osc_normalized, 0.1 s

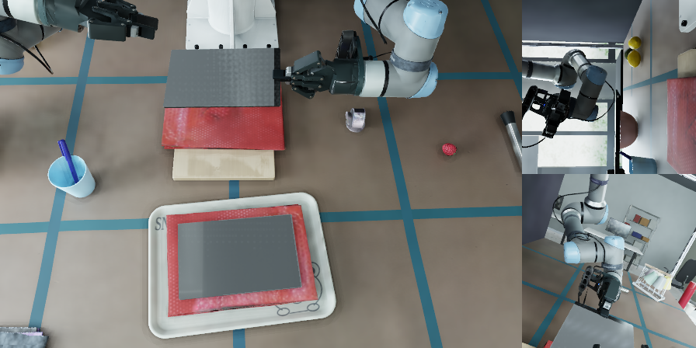R 321 -147 292, 10 97 -24, 93 -1 37, 39. L 341 97 179, -8 -100 -4, 0 4 -100, 5. Camera 850 2 799, -41 7 -91, 6 100 5

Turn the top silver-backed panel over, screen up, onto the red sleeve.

[0.001, 0.002, -0.002, 0.028, 0.266, -0.065, 0.10, -0.003, -0.014, -0.030, 0.051, -0.006, -0.002, 0.99]
